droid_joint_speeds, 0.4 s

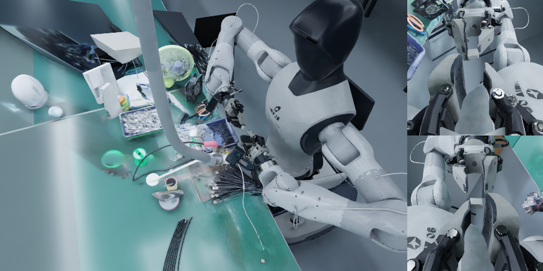R joints 34 -18 -39 -135 66 -20 25, 264 -9 286, 1 100 -1, 47 -1 -88, 12. L joints 140 17 -125 -134 -59 -35 -20, 263 38 289, 1 -100 -1, -46 -2 89, 19. Camera 621 552 1121, -20 -55 -81, -94 34 0

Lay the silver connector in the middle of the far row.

[-0.12, 0.01, 0.13, 0.01, 0.01, 0.03, 0.03, 1.00, 0.03, 0.02, -0.01, 0.00, 0.01, -0.02, 0.02, 0.85]
